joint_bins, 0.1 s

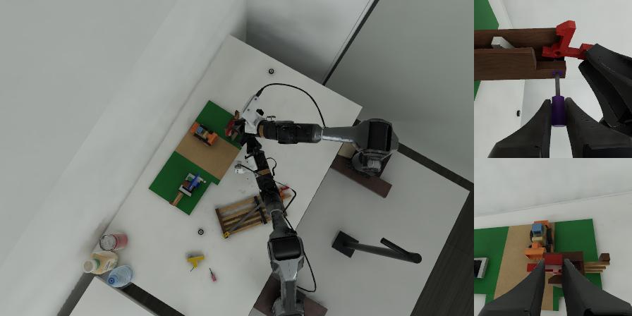R joints 22 99 -70 -27 19 50, 456 -147 169, 73 12 -68, -4 -98 -21, 15. L joints -52 131 -74 -13 -54 -84, 407 -153 128, 76 -65 0, -1 -1 100, 12. Camera 291 131 1440, 8 -14 -99, -86 -50 0

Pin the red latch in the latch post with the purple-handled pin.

127 128 128 129 127 126 0 128 128 128 128 128 128 0
